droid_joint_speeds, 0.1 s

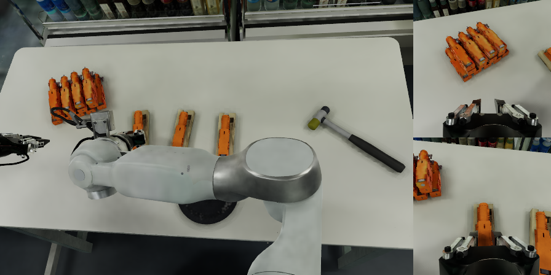R joints 8 82 -67 85 118 -7 72, 561 119 42, 62 8 -78, 13 -99 0, 25. L joints -25 -12 77 -106 -98 36 -16, 516 350 92, 51 -14 -85, -26 -97 0, 26. Camera 154 -205 872, 42 15 -90, 6 -99 -13

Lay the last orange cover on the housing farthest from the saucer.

[-0.03, -0.01, -0.03, -0.02, -0.03, 0.02, -0.03, 0.87, 0.00, 0.00, 0.00, 0.00, 0.00, 0.00, 0.00, 0.71]
